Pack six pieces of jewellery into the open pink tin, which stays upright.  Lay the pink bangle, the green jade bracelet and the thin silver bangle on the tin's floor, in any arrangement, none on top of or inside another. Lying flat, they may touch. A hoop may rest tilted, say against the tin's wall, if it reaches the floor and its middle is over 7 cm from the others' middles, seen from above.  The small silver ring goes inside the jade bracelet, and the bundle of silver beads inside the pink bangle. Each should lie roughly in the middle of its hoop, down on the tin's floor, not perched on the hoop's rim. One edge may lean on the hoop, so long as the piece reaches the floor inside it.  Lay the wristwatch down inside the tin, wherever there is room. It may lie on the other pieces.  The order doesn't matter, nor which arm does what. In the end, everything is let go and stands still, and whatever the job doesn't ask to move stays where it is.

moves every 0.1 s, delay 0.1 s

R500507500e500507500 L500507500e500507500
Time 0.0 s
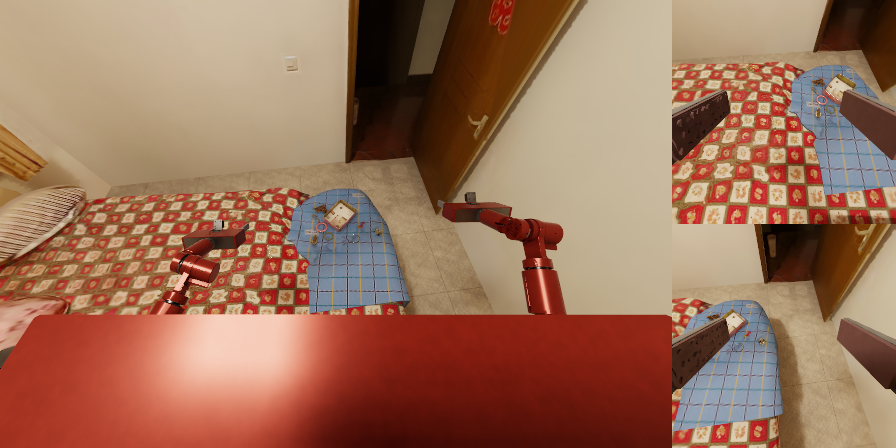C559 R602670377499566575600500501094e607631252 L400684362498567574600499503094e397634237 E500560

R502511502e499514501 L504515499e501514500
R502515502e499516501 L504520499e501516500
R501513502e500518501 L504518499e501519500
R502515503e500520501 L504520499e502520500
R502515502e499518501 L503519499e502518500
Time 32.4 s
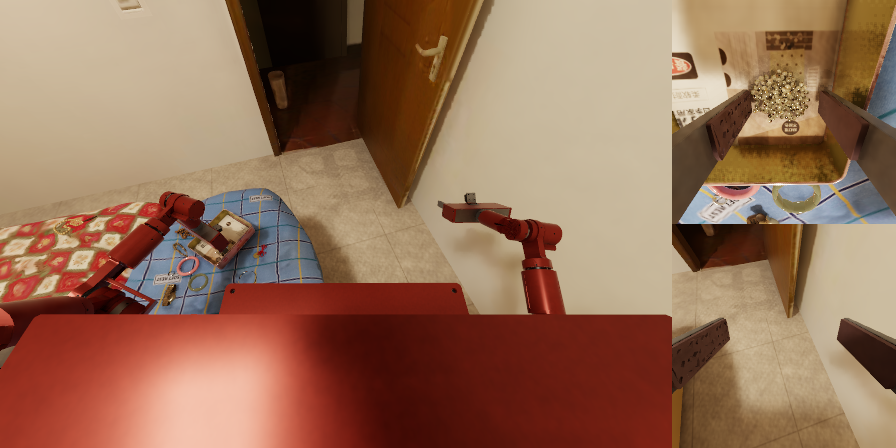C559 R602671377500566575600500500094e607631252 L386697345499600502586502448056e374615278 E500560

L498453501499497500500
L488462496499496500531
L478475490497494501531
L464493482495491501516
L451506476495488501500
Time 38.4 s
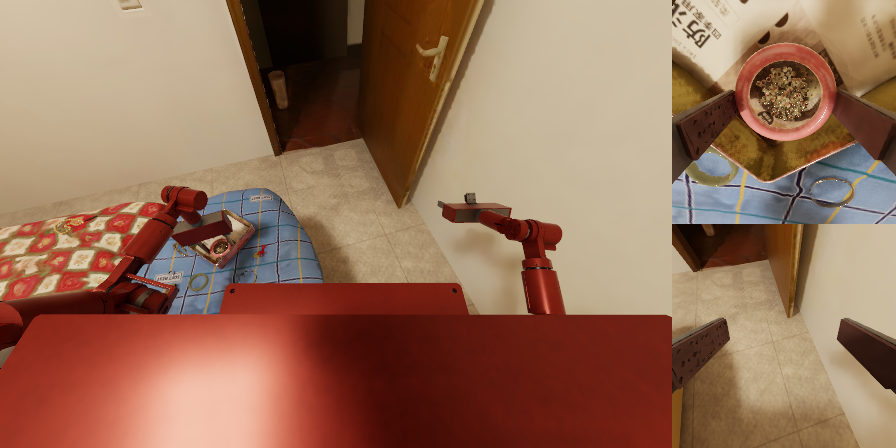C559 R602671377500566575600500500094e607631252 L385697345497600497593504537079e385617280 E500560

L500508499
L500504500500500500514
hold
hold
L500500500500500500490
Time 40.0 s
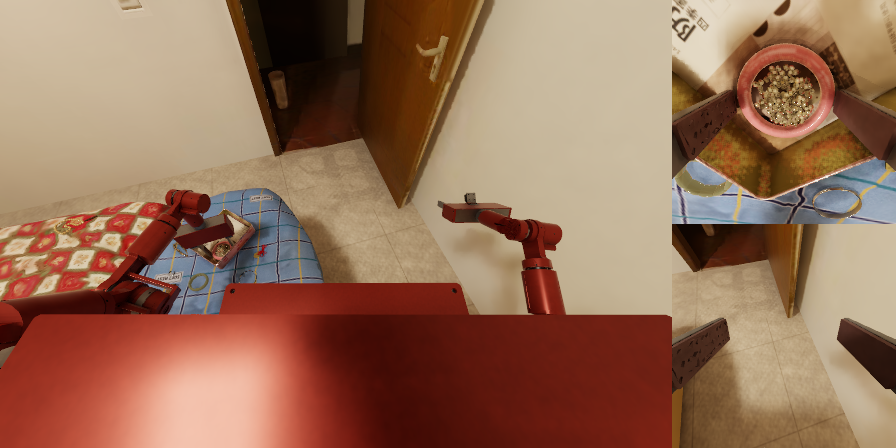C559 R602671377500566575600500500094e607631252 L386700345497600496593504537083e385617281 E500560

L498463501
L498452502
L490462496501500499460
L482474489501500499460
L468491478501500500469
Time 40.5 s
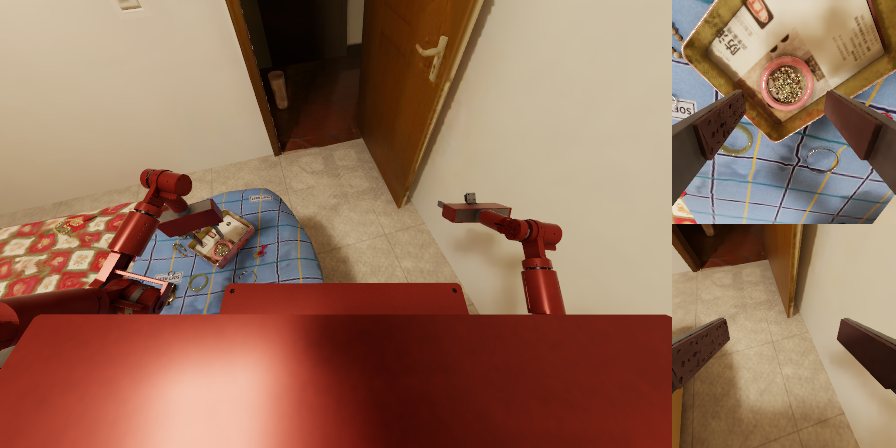C559 R602671377500566575600500500094e607631252 L383680345498600498593502536057e381616280 E500560

L457505470502500499488
L458510470
L463511473501501500500
L474507482
L484505486
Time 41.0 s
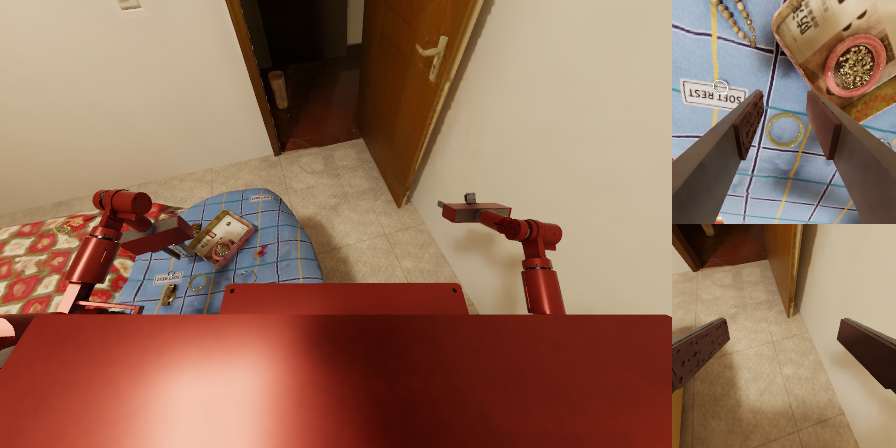C559 R602671377500566575600500500094e607631252 L363682330499600500593501536036e370619266 E500560

L492502494
L498501499
hold
hold
L489502497
L479505494499500501500
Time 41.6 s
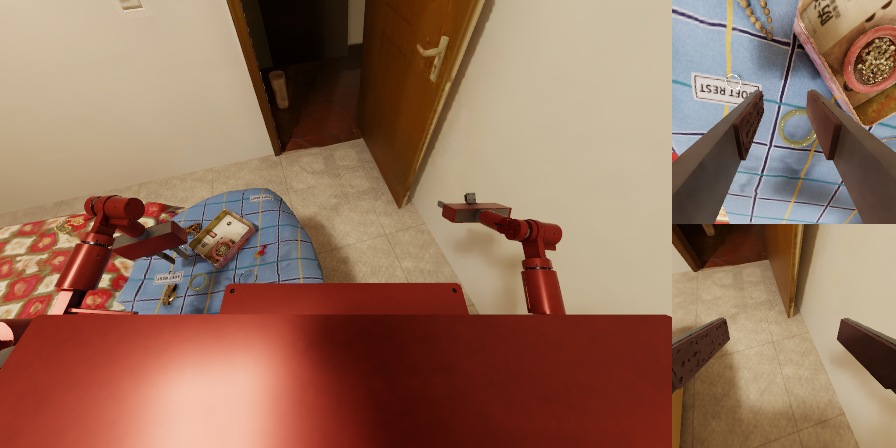C559 R602671377500566575600500500094e607631252 L360683328499600500594501535036e367618263 E500560

L469509491497500502500
L461513489496500502500
L471524491497500502500
L483532494498500502500
L493527496
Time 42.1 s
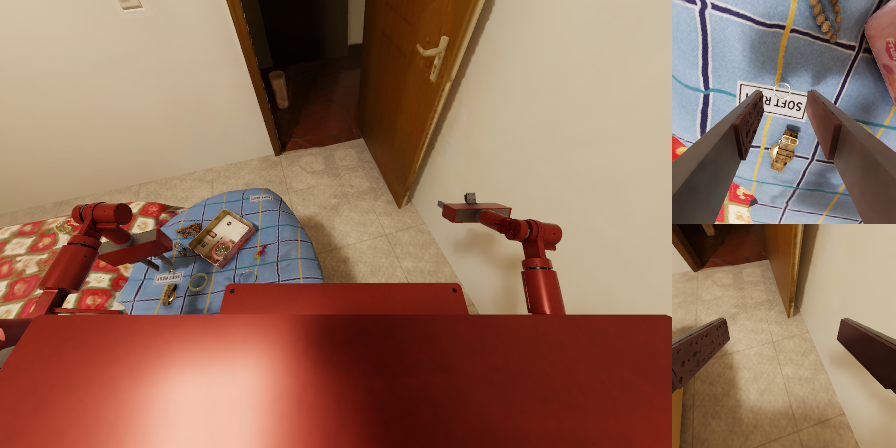C559 R602671377500566575600500500094e607631252 L344691324495600496593506535036e362615262 E500560

L498520498
L500515499
L500511500
L500508499
L500505499
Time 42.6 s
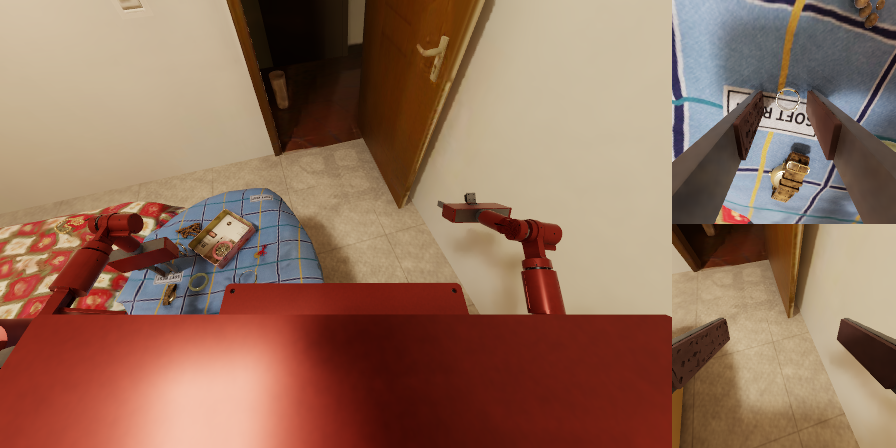C559 R602671377500566575600500500094e607631252 L343701323495600495593507535036e363616262 E500560

L500503500500500500471
L500501500500500500471
L500500500500500500487
L500500500500500500487
L500500500500500500487
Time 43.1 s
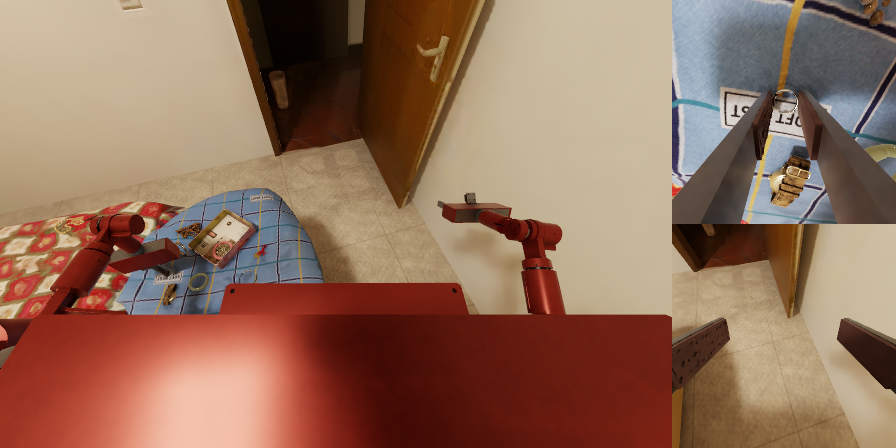C559 R602671377500566575600500500094e607631252 L343702323495600495593507535021e363616262 E500560

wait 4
L500488501
L500476501
L506461504
L511448507
L524459516501500499490
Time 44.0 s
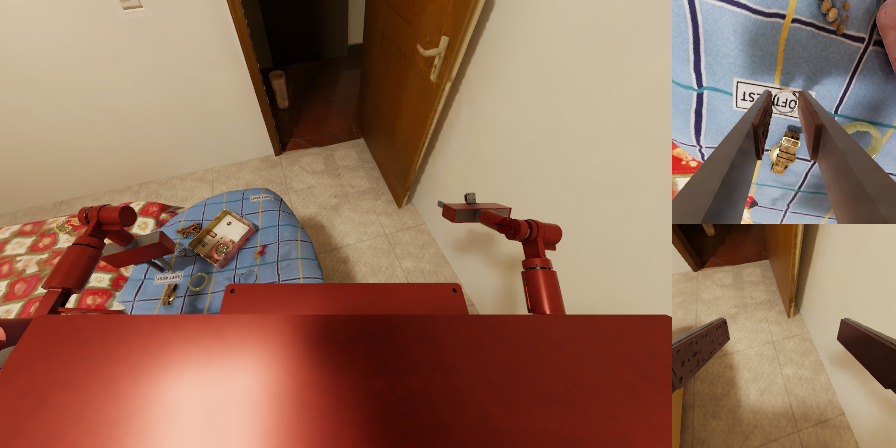C559 R602671377500566575600500500094e607631252 L345689324495600494594507534021e363616263 E500560

L535473526
L544488532502500499490
L549501536503499499490
L552505537
L552504537502500499490
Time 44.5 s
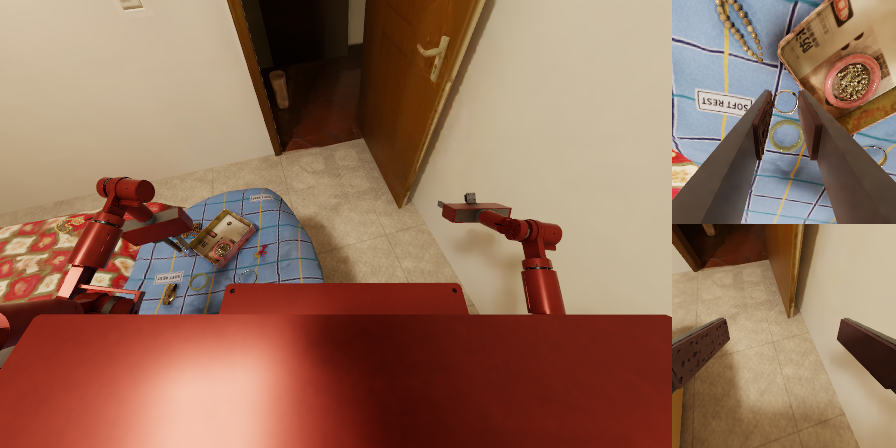C559 R602671377500566575600500500094e607631252 L366680339497600498593504536021e371614275 E500560

L552503538
L550504536502500499490
L546503533
L540503528
L528502521
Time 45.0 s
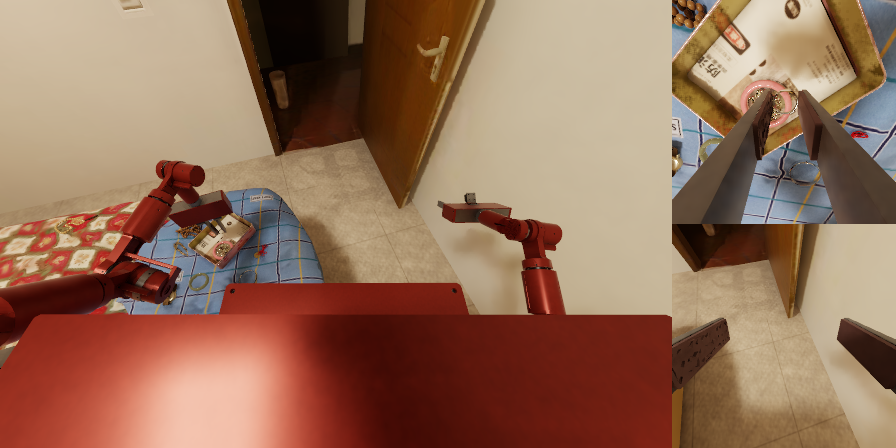C559 R602671377500566575600500500094e607631252 L392682357498600500593502537021e387611289 E500560

L518501514501500499490
L509500507
L502500501
hold
hold
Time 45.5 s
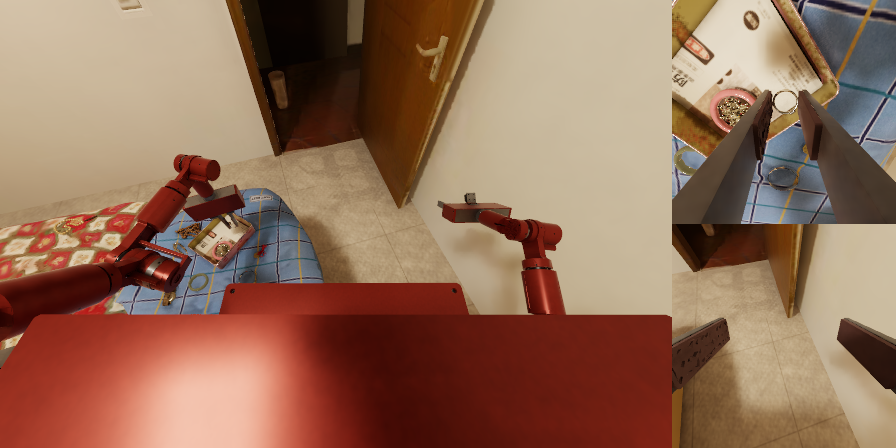C559 R602671377500566575600500500094e607631252 L399683362499600501593500536021e393607294 E500560

L499513500500500501490
L497525501501500502490
L498531500
L499533500
L500525500
L500518499
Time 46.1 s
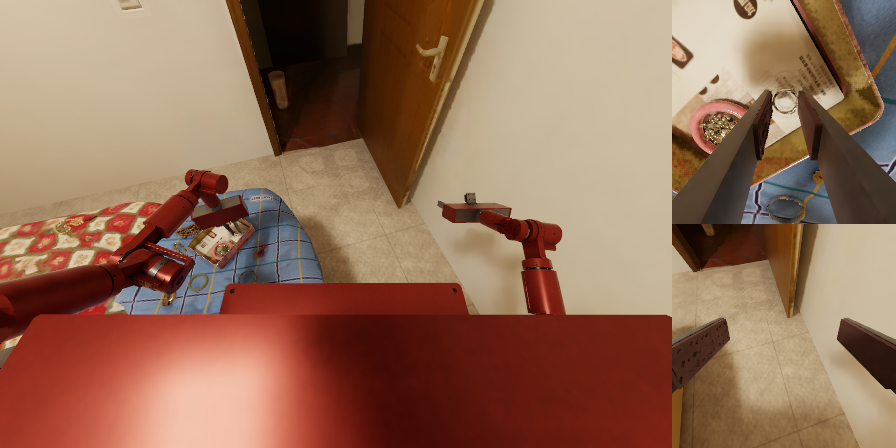C559 R602671377500566575600500500094e607631252 L397697362497600501593502537021e395608294 E500560

L500511500
L500507500
L500504500500500500514
L500501500500500500505
hold
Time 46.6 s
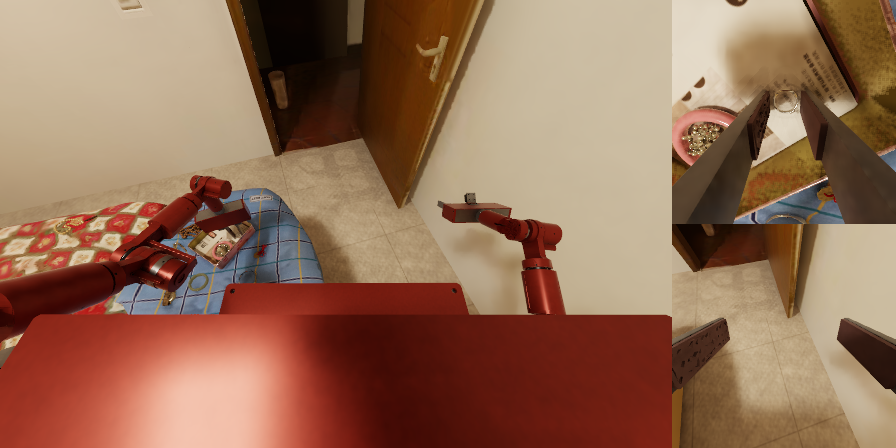C559 R602671377500566575600500500094e607631252 L397701362497600502593502537027e396607295 E500560

hold
hold
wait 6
L500488500
L500476500
L499461499499504500500
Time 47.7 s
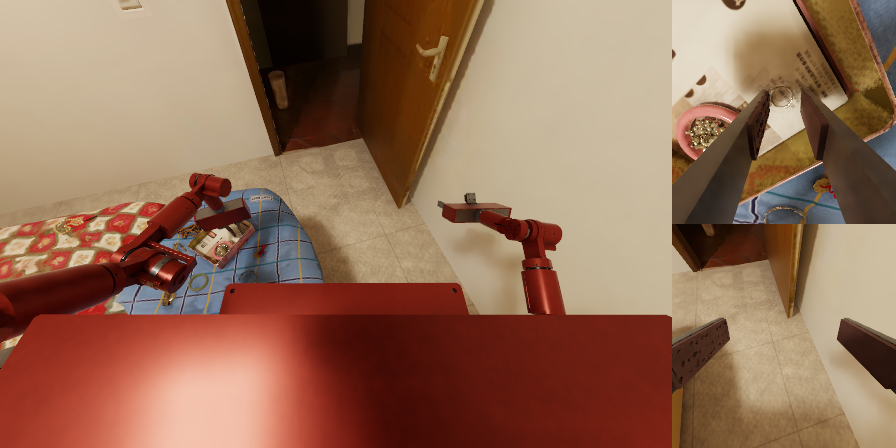C559 R602671377500566575600500500094e607631252 L398697362498600502593502536026e395608295 E500560

L499449499499508499500
L492461484498518499540
L485474473497526499540
L478492461496533499539
L474504455495539498520
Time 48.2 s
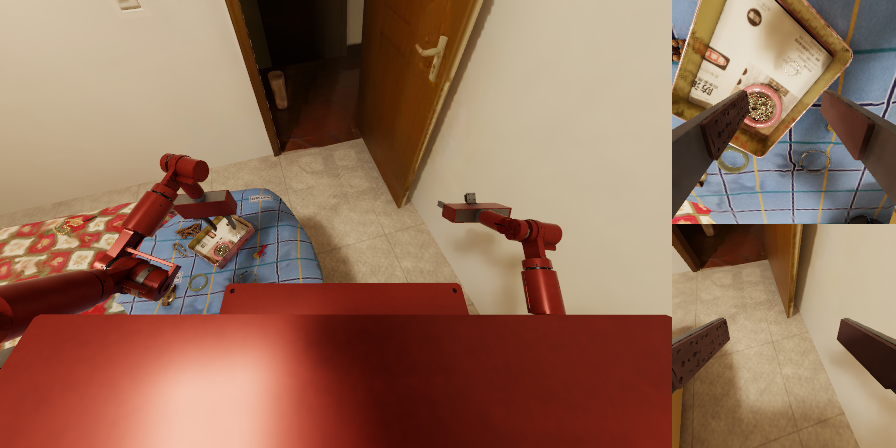C559 R602671377500566575600500500094e607631252 L394678355499600499600501503068e385609289 E500560

L474508453495540498505
L473508452495540498500
L475508454495534499500
L477508457496528499500
L483506469497518499500
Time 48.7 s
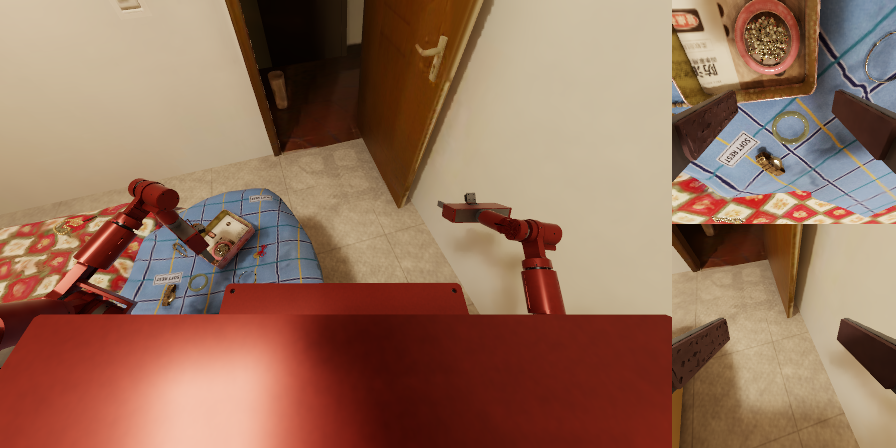C559 R602671377500566575600500500094e607631252 L380681330498600491577496437080e366612274 E500560

L487505479498508500500
L494502491500504500500
L499500498
hold
hold
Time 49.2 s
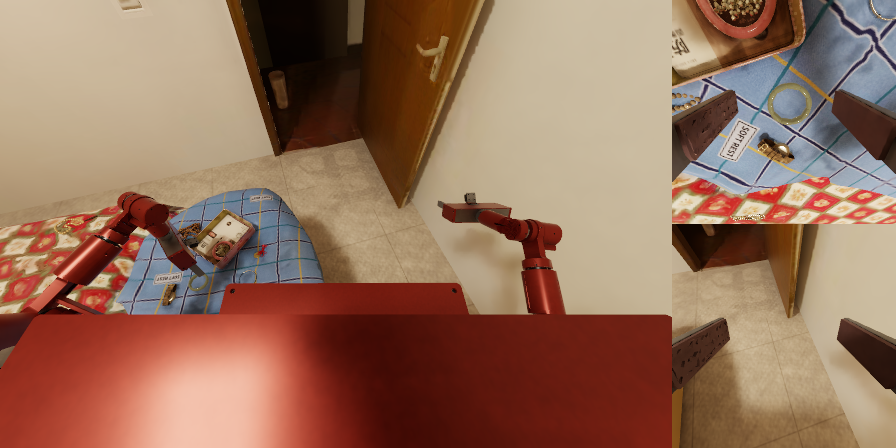C559 R602671377500566575600500500094e607631252 L377683322497599489568494427080e359612267 E500560

hold
L494507489500505500500
L487514479500510500500
L488527479500511500500
L492537484500510500500
L495531491500505500500
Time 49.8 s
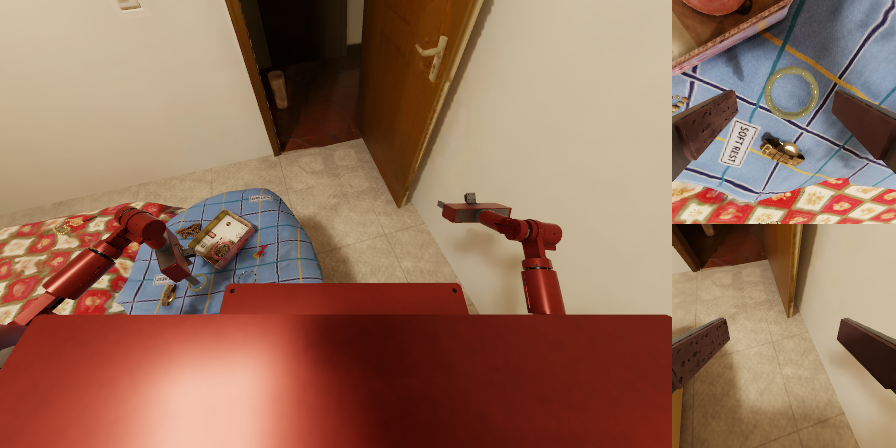C559 R602671377500566575600500500094e607631252 L372691317496599491557495418080e356612260 E500560

L498522496
L499514498
L500509499
L500505499500500500469
L500502500500500500469
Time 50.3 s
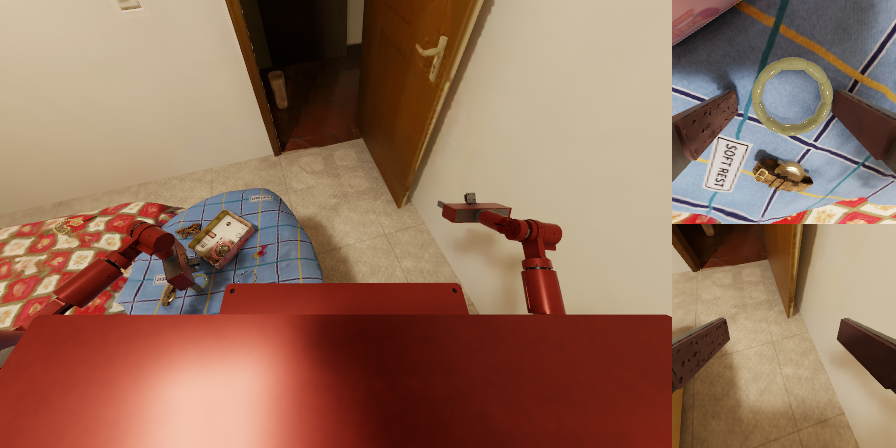C559 R602671377500566575600500500094e607631252 L371700315496599491555495417073e357614258 E500560

L500500500500500500484
L500500500500500500484
L500501500500500500484
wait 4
L500487500
L500474500
L502459503501505500490
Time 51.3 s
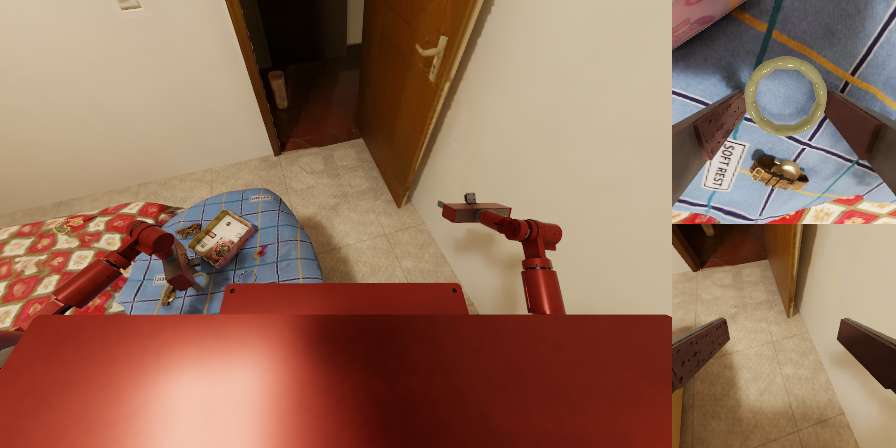C559 R602671377500566575600500500094e607631252 L372697314496599490555494416066e357614258 E500560

L503449506502510500490
L510462522502513499490
L517479536502514499490
L525492549503516498490
L528502556503519498490
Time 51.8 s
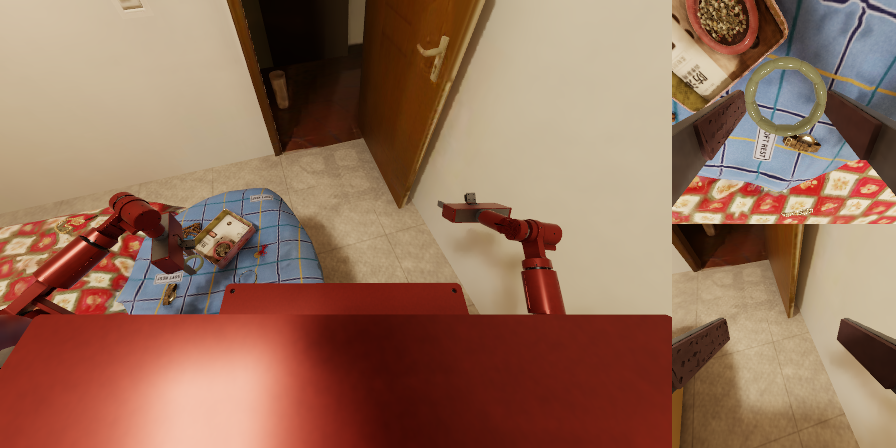C559 R602671377500566575600500500094e607631252 L377679325495600494535497407066e356608268 E500560

L530504559504520498490
L531503559504519498490
L527502552503514498490
L524502546502511499490
L517501533501507500490
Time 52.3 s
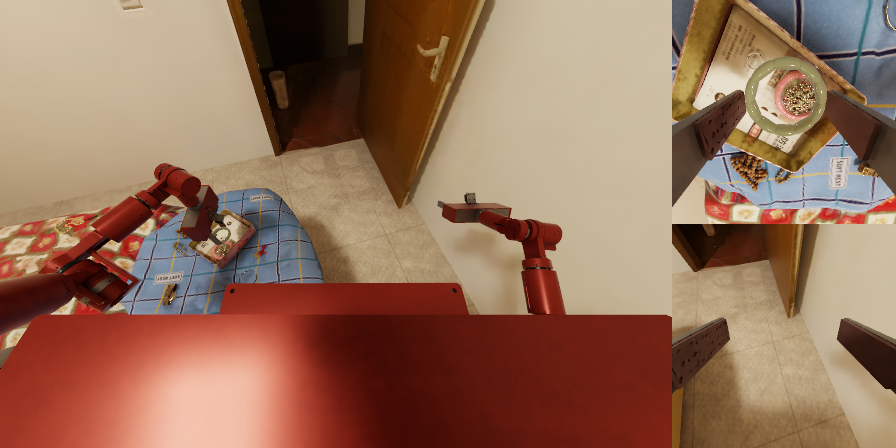C559 R602671377500566575600500500094e607631252 L392682354498600500503500400066e371603289 E500560

L511501521501503499490
L506500510
L501500502
hold
hold
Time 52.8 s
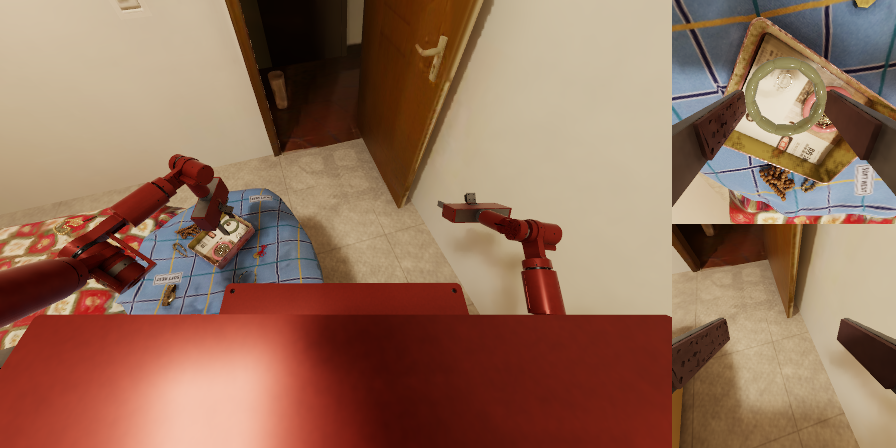C559 R602671377500566575600500500094e607631252 L396682361499600501498501400066e378600297 E500560

L500512501501493502490
L499524502502485505490
L501530500501491503490
L504530499
L504523500
L503516500
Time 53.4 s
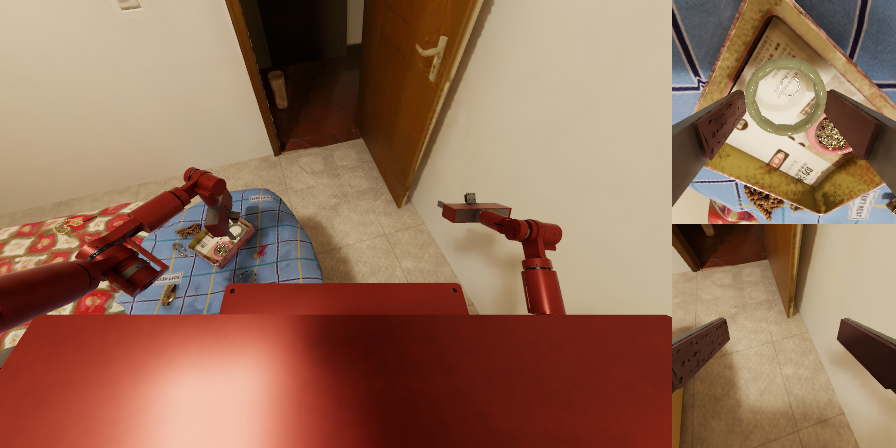C559 R602671377500566575600500500094e607631252 L396694362495600503511504401066e384603297 E500560

L501510499
L500507500
L500504500500500500514
L500501500500500500505
hold
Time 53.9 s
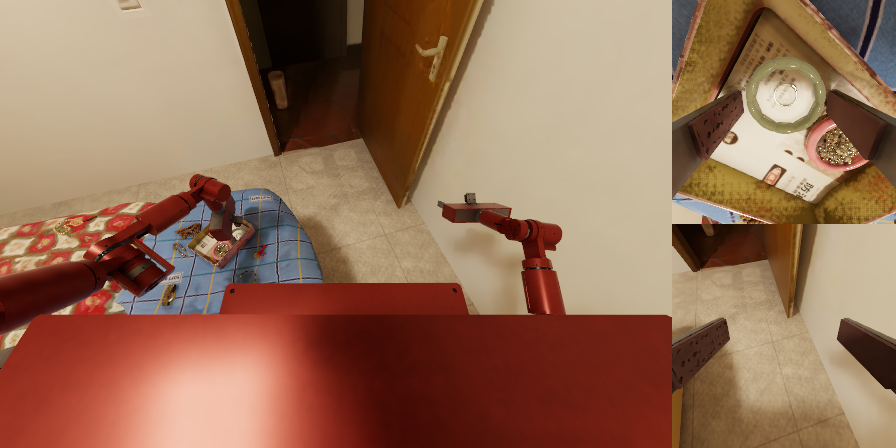C559 R602671377500566575600500500094e607631252 L396699362495600503511503401072e386603297 E500560

hold
hold
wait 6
L498487500
L497473500
L496460499500497500500
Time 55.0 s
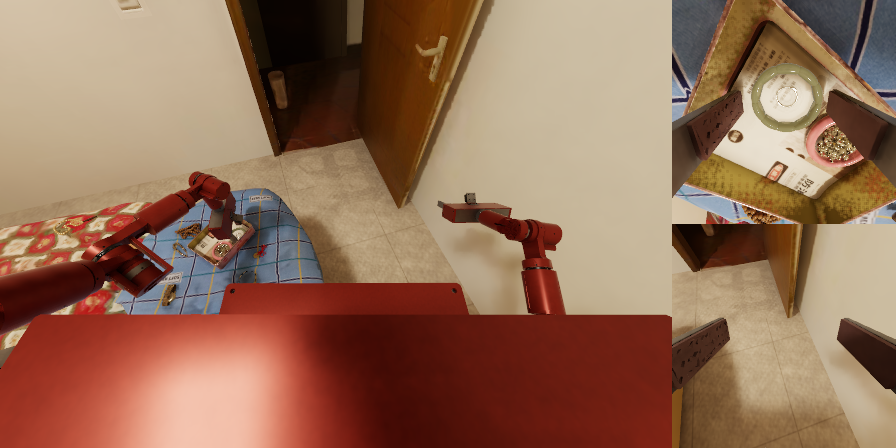C559 R602671377500566575600500500094e607631252 L397695362495600503510503401071e385603296 E500560

L495452498500494499500
L502468483500491499460
L510486468500488498460
L515502457499487497463
L517512452499487497482
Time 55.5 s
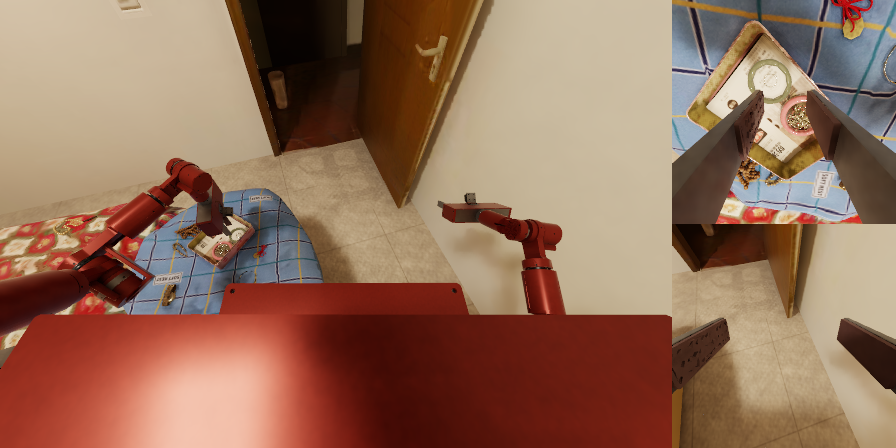C559 R602671377500566575600500500094e607631252 L399679353498600503527504404028e376606290 E500560

L512512462499491499495
L507510475499495500500
L503504489
L501501498
hold
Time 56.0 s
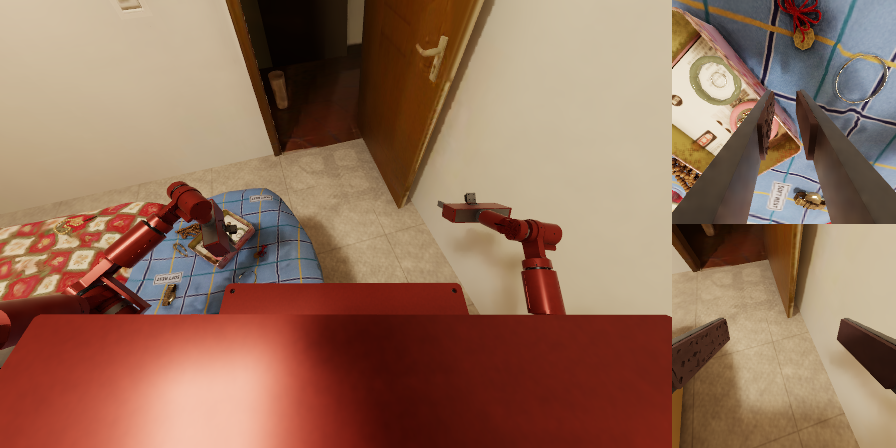C559 R602671377500566575600500500094e607631252 L405683339500600502538502408018e374614279 E500560

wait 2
L504502490499500499500
L508503481498500498500
L513509471497500497500
L517514464496500495500
L513523472496500496500
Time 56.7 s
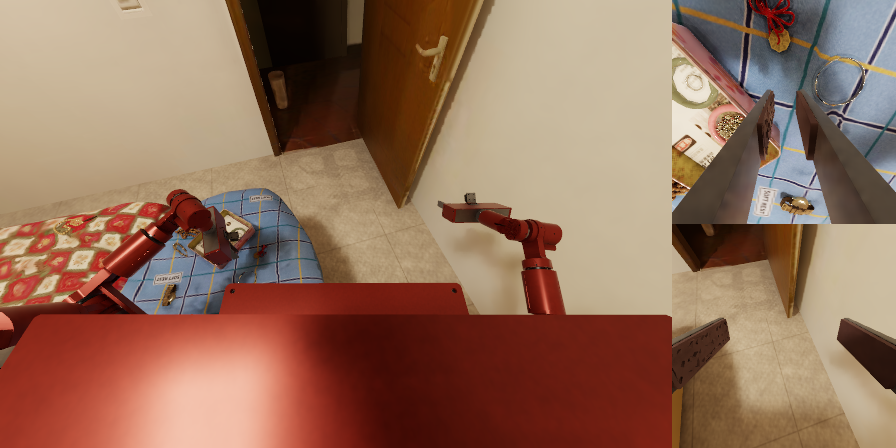C559 R602671377500566575600500500094e607631252 L409685331503600499538498408018e373617275 E500560

L508531484498499498500
L505527492
L502522496
L501515499
L501510499
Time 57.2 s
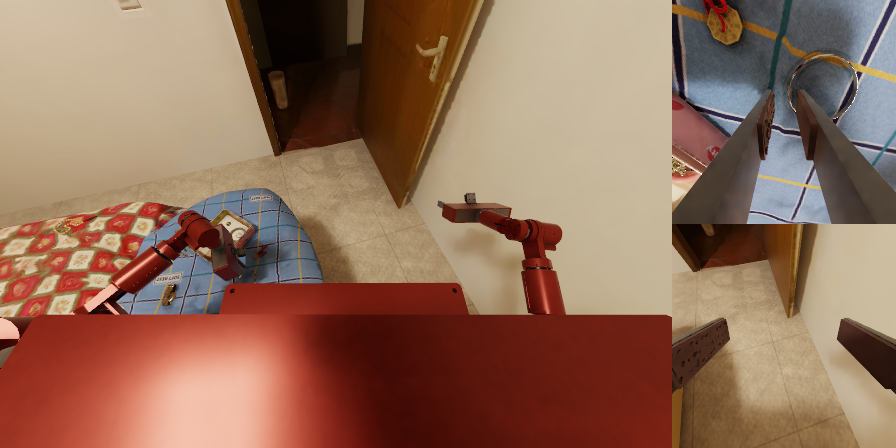C559 R602671377500566575600500500094e607631252 L411698324506600496539494408018e374621268 E500560

L501507499
L500505499
L500503500500501500482
L500501500500501500482
hold
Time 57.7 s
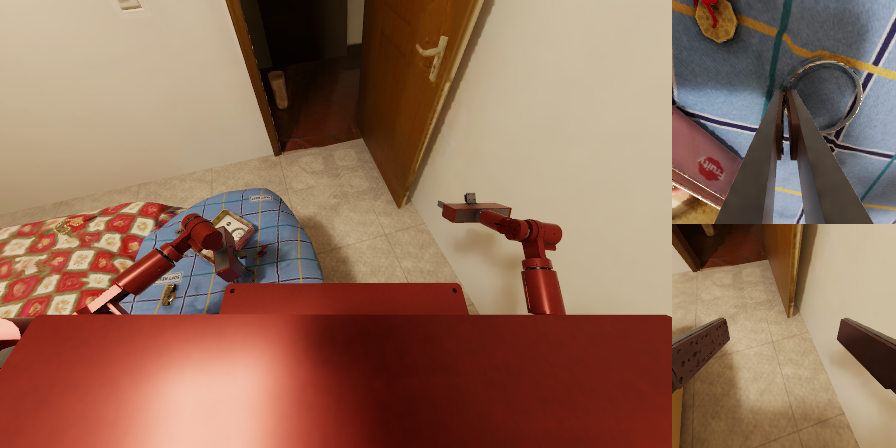C559 R602671377500566575600500500094e607631252 L411700324506600496539494408003e375621268 E500560

hold
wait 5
L500487501
L499473501
L497457506502503501498
L493445511504507502498
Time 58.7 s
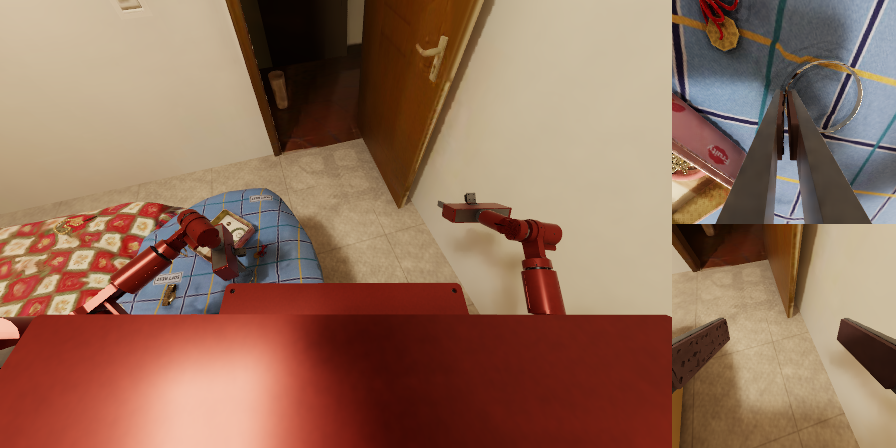C559 R602671377500566575600500500094e607631252 L412693324506600496537494407003e374620270 E500560

L485458528506509503498
L476475541507510504498
L470490551508511504498
L467501557509512504498
L466504559509512504498
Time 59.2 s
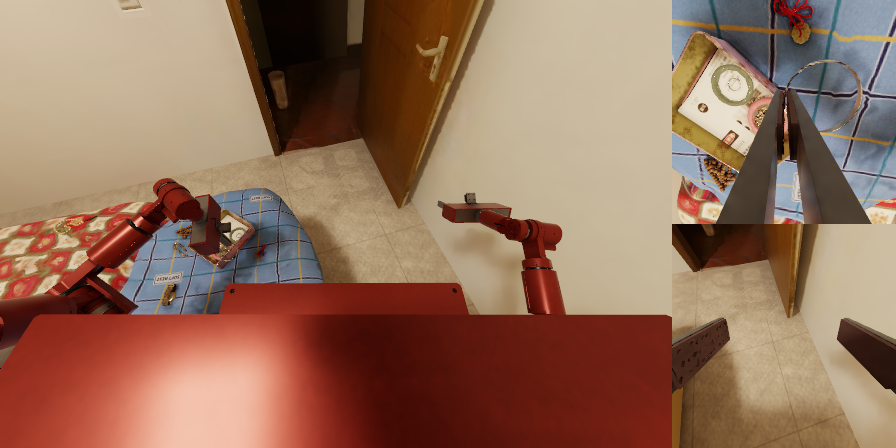C559 R602671377500566575600500500094e607631252 L401678343500600508519508402002e368610280 E500560

L466504558508512505498
L470503552507509504498
L474502546506507502498
L482502533504505501498
L489500522
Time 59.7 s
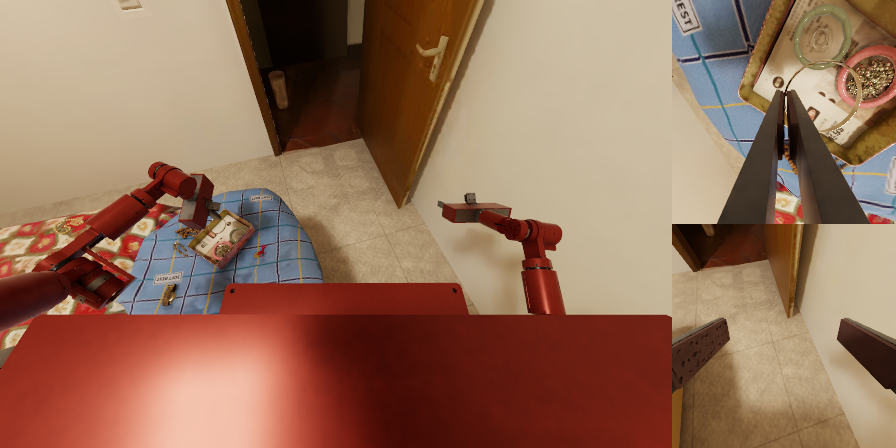C559 R602671377500566575600500500094e607631252 L383680371495598521499521402002e368602289 E500560

L496500511
L498500502
hold
hold
hold
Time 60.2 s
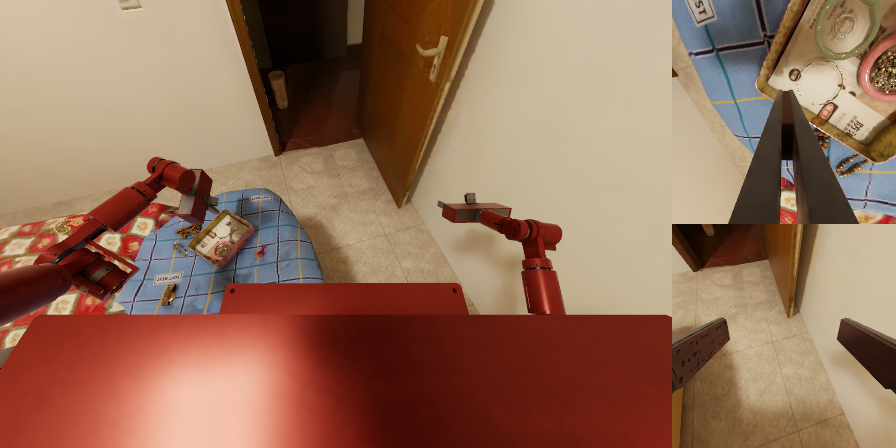C559 R602671377500566575600500500094e607631252 L381679375495597522499522403000e370599292 E500560

hold
L498504491498504501516
L496508481496508501516
L493515470491516500509
L490521463487522500500
L493528473489517500500
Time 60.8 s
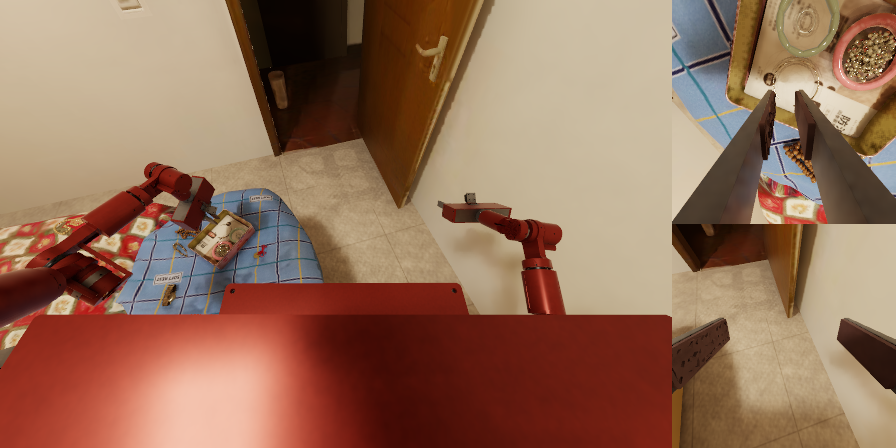C559 R602671377500566575600500500094e607631252 L380684366499599513479513403016e368600291 E500560

L497534486493512500500
L499528495497506500500
L500521500
L500514501
L501511500
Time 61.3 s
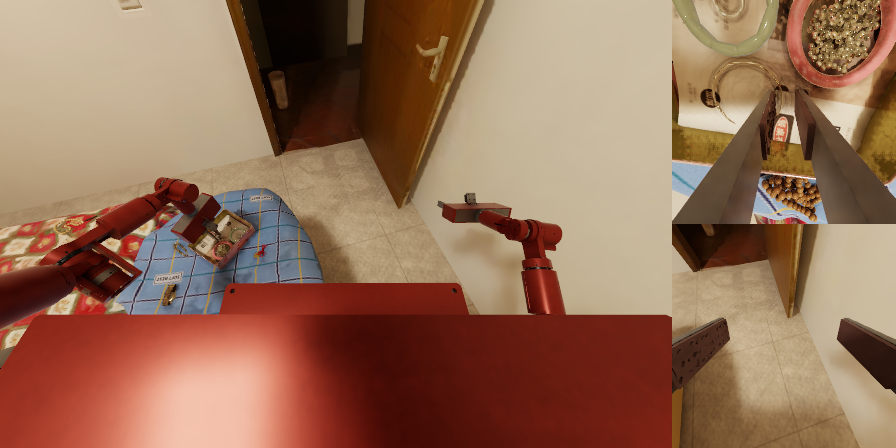C559 R602671377500566575600500500094e607631252 L377699359499600503465503406016e372600293 E500560

L501507500
L500505501
L500503501500500500484
L500500500500500500484
hold
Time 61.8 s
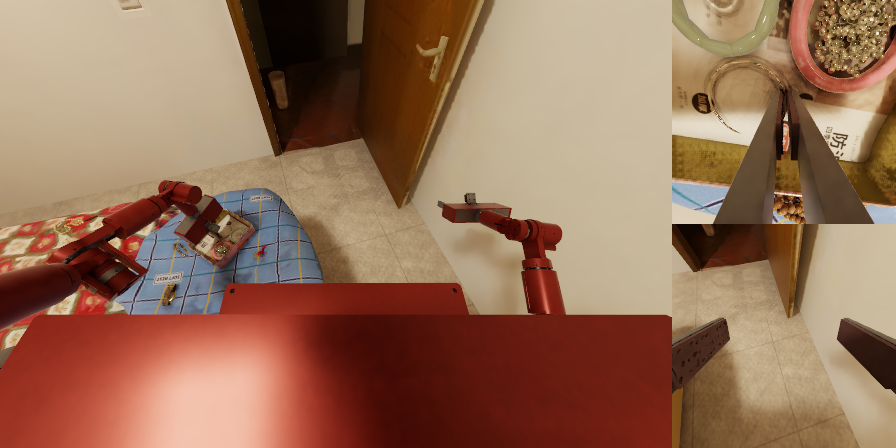C559 R602671377500566575600500500094e607631252 L378701359499600504465503406003e374601294 E500560

hold
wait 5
L501492502
L502483503
L501482503
L500485502
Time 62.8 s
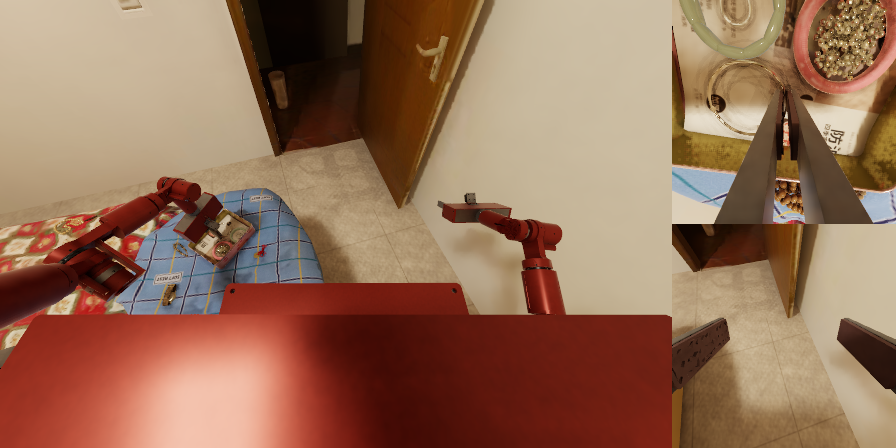C559 R602671377500566575600500500094e607631252 L379697360500600504465503406003e372600293 E500560

L500492501
hold
hold
hold
L500508500
L500515500
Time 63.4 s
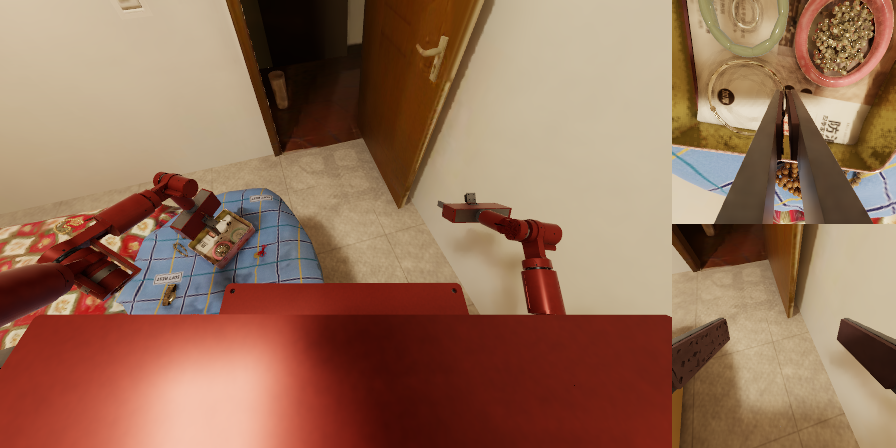C559 R602671377500566575600500500094e607631252 L378695360499600504465503406003e371599293 E500560

L500513500
L501511500
L500508500
L500506500
L500503500499500500514
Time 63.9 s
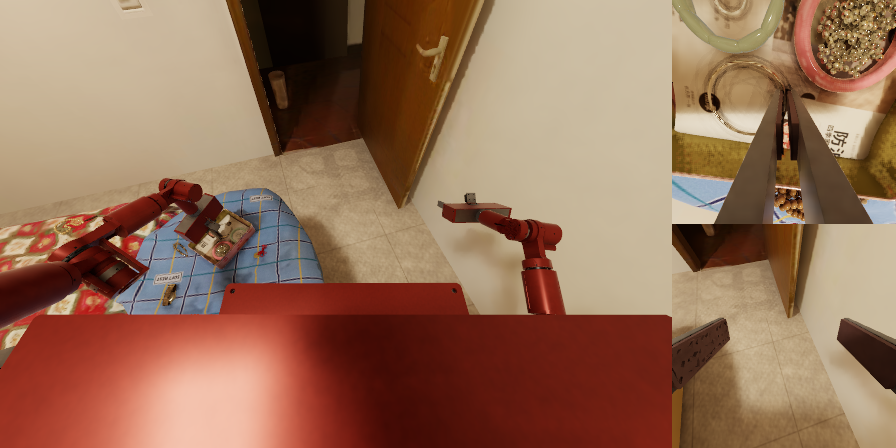C559 R602671377500566575600500500094e607631252 L378701360499600503465503406003e374600295 E500560

L500500501499500500507
L501500501
hold
hold
hold
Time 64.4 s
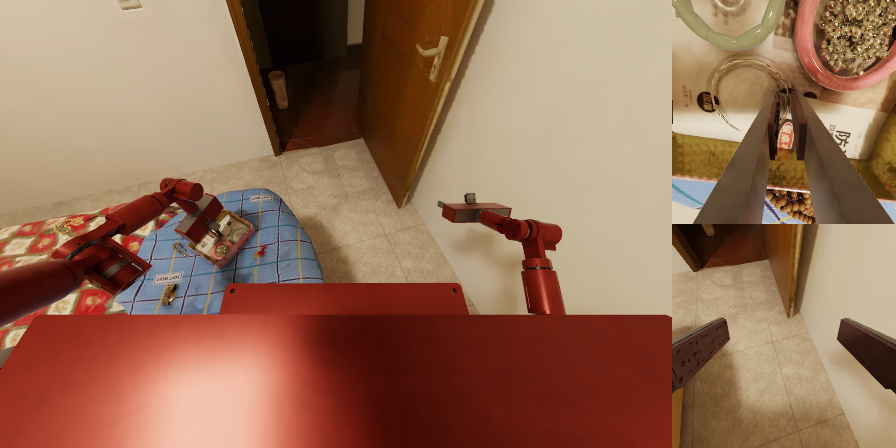C559 R602671377500566575600500500094e607631252 L378701360499600503465502406009e375599295 E500560

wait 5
L500487500
L500474500
L499458499501495500500
L497446497500489500500
L490460482500478500535
L485476468500468499535
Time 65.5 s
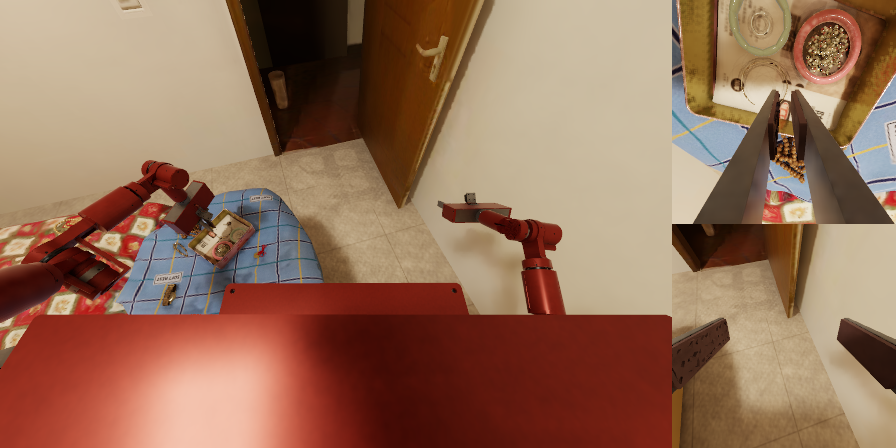C559 R602671377500566575600500500094e607631252 L379682359500600504479504402017e366598290 E500560

L480491460499462499520
L480504456499459500500
L482505458499458500500
L481506459499458499500
L482505460500458499500
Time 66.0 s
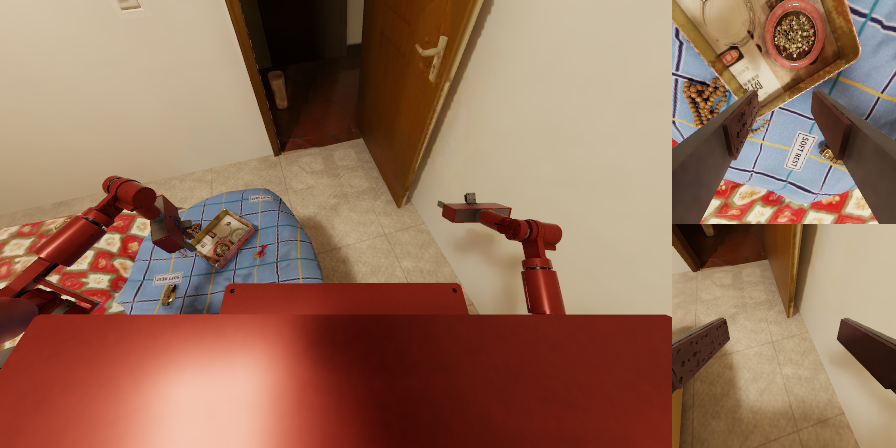C559 R602671377500566575600500500094e607631252 L369678339500600503553503415044e354604271 E500560

L482505459499458500500
L482505457499458500500
L480506455499458499500
L481506455499463499500
L481506455499467500500e513517456
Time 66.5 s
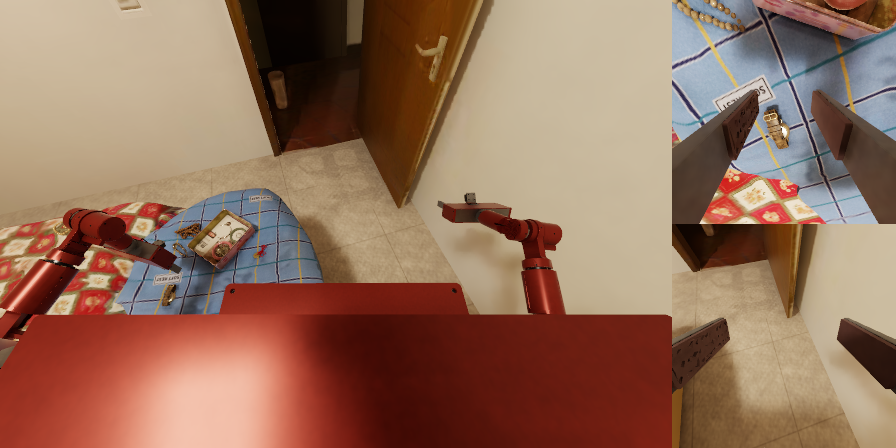C559 R602671377500566575600500500094e607631252 L358680316499600502598501480044e352612250 E500560

L486505466499478500500e513513468
L491503478500488499500
L496502489500495500500
L500501497
hold
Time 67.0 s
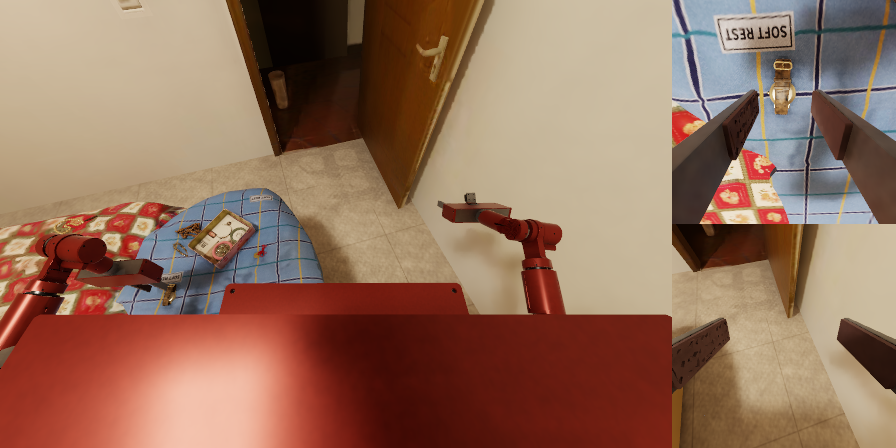C559 R602671377500566575600500500094e607631252 L352682303499600501600501509044e356616237 E500560

hold
hold
L498511496500502500508
L496522492500504500508
L497530493500503500500
L499533497500502500500
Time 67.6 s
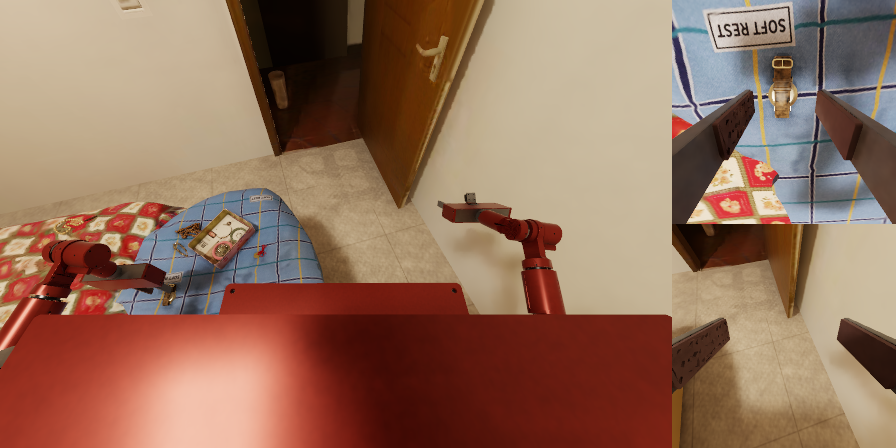C559 R602671377500566575600500500094e607631252 L352688302499600502600501506051e357617235 E500560

L500525499
L500517500
L500512500
L500508500
L500504500500500500460
